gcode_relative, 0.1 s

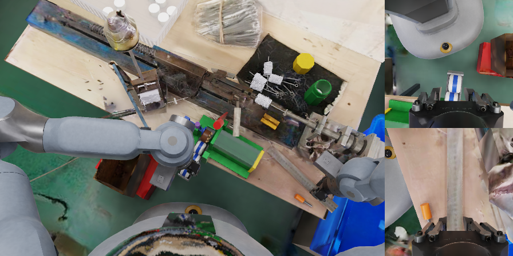R 226 -383 16, 0 -1 -100, 76 -65 1, 30. L 253 20 89, -2 -9 -100, 38 92 -9, 44. Camera 116 -6 1044, 27 2 -96, 7 -100 0

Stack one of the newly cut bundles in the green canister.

T1 G91 G1 X0.0 Y0.0 Z0.0 A0.0 B0.0 C0.0 S14.6
T2 G91 G1 X-0.4 Y0.4 Z-2.4 A0.6 B-0.7 C-1.0 S44.0
